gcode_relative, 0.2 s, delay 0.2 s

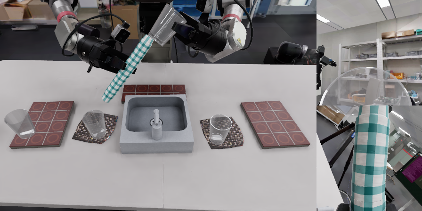R 315 -67 264, 66 75 5, 54 -52 66, 32. L 261 52 373, 39 -78 50, -90 -45 0, 66. Camera 811 32 600, -72 -1 -69, -2 100 0

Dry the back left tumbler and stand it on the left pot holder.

T1 G91 G1 X-1.6 Y3.0 Z-3.0 A-3.6 B-1.8 C0.2 S0.0
T2 G91 G1 X2.7 Y-4.2 Z4.1 A0.0 B0.0 C0.0 S24.6
